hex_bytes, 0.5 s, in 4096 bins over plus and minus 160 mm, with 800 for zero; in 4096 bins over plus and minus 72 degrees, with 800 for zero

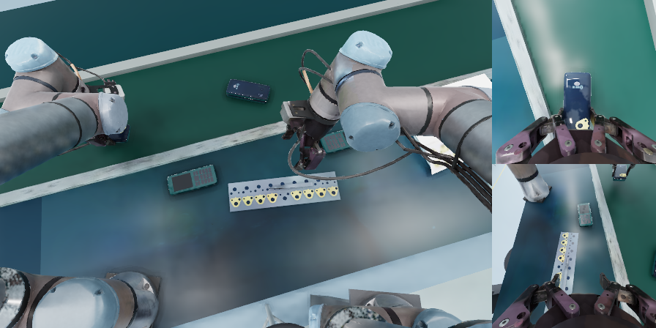R 92 642 301, -31 94 -16, -23 9 97, 87. L -410 699 401, 5 100 1, 4 -1 100, 57. Camera 748, -3 92 39, 100 3 0

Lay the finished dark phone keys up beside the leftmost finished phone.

8EBB9C5DD8E1AF371900232B8A66957335EF731C07
